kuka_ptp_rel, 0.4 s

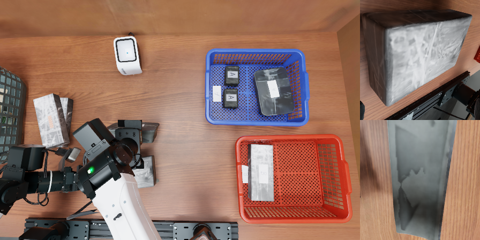R joints 37 104 84 -60 10 -52, 320 -37 131, 29 0 -96, 96 0 29, 97. L joints -5 78 42 -51 45 -22, 195 106 111, -4 -72 -70, 23 -69 69, 86. Camera 305 -196 699, 13 4 -99, 1 -100 -4

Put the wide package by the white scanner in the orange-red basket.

R: PTP_REL {A1 1.64, A2 5.67, A3 -0.22, A4 5.59, A5 0.62, A6 2.25}
R: GRIP(97.4)
